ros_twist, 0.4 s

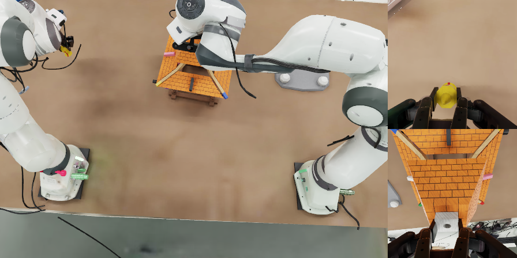R 430 -4 370, 49 -7 -87, 14 99 0, 38. L 510 609 100, 24 5 -97, 21 -98 0, 34. Camera -262 -6 1205, 35 0 -94, 5 -100 2

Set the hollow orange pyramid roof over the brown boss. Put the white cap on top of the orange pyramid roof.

right_twist: {linear: {x: 0.000, y: 0.001, z: -0.024}, angular: {x: 0.00, y: 0.00, z: 0.00}}
right_gripper: {position: 0.000}
left_twist: {linear: {x: 0.000, y: 0.000, z: 0.000}, angular: {x: 0.00, y: 0.00, z: 0.00}}
left_gripper: {position: 0.000}
